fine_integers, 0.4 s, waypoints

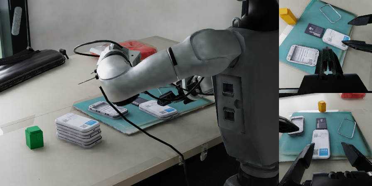R 266 -16 45, 83 0 -56, 0 -100 0, 72. L 310 70 61, 25 -66 -71, -91 -41 6, 0. Camera -626 849 550, 71 -60 -37, -65 -76 0
26641,-1558,4479,27694,-16,14735,7179,30992,7045,6138,21548,-13460,8378,0

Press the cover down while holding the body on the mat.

26456,-390,4569,27670,29,14900,7210,32212,7931,7151,21331,-13711,8507,0
